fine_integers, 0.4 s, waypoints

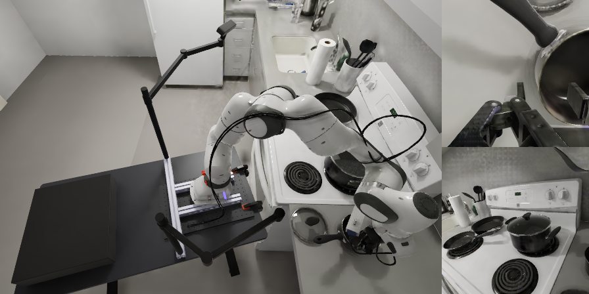R 421 -459 117, 0 -1 -100, 77 64 -1, 52. Camera -135 -554 1004, 15 58 -80, 97 -25 0
42053,-45897,11734,13304,28458,-103,5216

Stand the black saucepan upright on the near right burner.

42555,-45931,5436,13359,28423,142,5261
